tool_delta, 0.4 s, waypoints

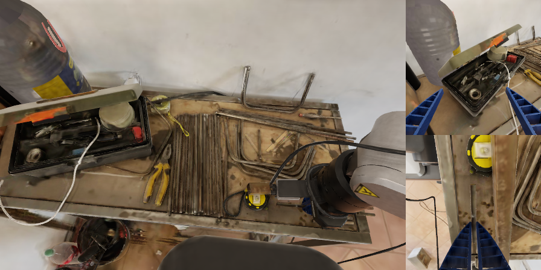R 253 552 110, 0 100 0, 9 0 100, 7. L -496 415 162, 52 26 81, 84 1 -54, 102. Camera 622, 0 87 49, 100 0 0

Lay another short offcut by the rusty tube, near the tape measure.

R500498526501500500493
